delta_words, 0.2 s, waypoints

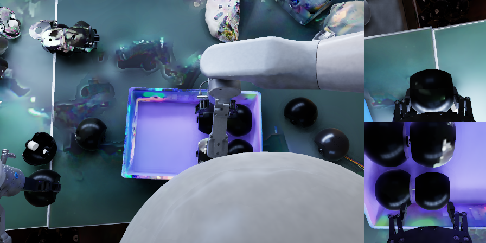R 89 809 253, 4 100 0, -100 4 2, 70. L -340 784 57, 1 100 0, -100 1 3, 68. Camera 899, 0 96 27, 100 0 0

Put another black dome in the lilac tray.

R right 5 up 11 away 1 ccw 1 tipright 2 open 1 L right 20 up 10 away 7 cw 1 close 41
